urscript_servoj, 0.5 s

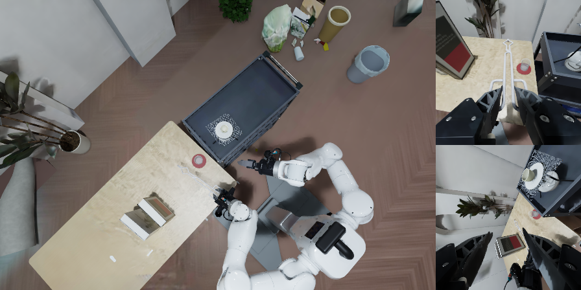R joints -38 -59 52 -124 134 -27 -77, 487 4 396, 75 46 -47, -37 -30 -88, 57. L joints 145 48 -123 -123 -143 -19 53, 474 196 194, 69 12 -72, 18 -98 0, 22. Camera 493 166 1544, 12 -12 -99, -71 -71 0
servoj([-0.6597, -1.0284, 0.8992, -2.1707, 2.3384, -0.4635, -1.3372]) # right
rq_move(68) # right
servoj([2.5358, 0.8453, -2.1520, -2.1495, -2.5038, -0.3232, 0.9184]) # left
rq_move(182) # left

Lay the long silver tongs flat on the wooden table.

servoj([-0.6191, -0.9873, 0.8567, -2.1707, 2.3860, -0.4941, -1.3003]) # right
rq_move(64) # right
servoj([2.8300, 1.0018, -2.1802, -2.0026, -2.4973, -0.6043, 0.9809]) # left
rq_move(255) # left
